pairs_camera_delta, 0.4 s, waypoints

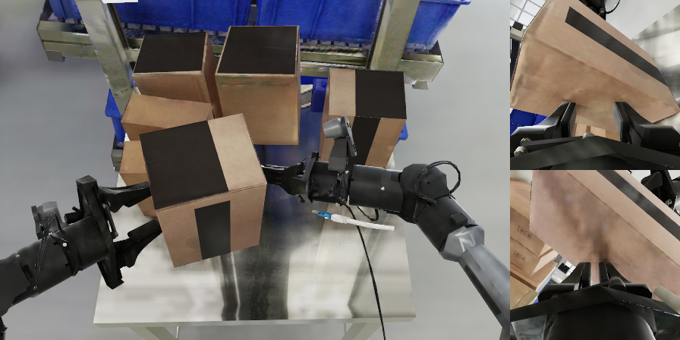R 10 5 678, -96 -12 26, -27 8 -96, 9. L -148 55 636, 69 -37 63, 9 90 43, 46. Camera 881, -3 -50 -87

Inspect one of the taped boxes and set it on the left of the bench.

R: position x=-25 y=+36 z=+43 rotation rx=+0.5 ry=+4.3 rz=-4.7 grip=+1 | L: position x=-20 y=+43 z=+41 rotation rx=-2.8 ry=-6.0 rz=+1.1 grip=-1
